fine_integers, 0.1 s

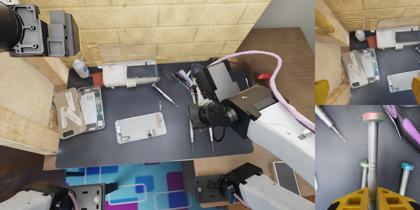R 205 -164 63, 26 4 -96, 8 -100 -2, 9. L 279 171 319, 49 0 -87, -2 -100 -1, 94. Camera 52 -4 570, 36 -7 -93, -8 -100 4
20490,-16409,6262,-30810,-1114,-4132,885,27937,17141,31859,-30329,368,-8001,9425

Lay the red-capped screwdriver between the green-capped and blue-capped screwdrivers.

16034,-18180,4882,-31275,964,-3664,0,27929,17146,31858,-30330,363,-7997,9440
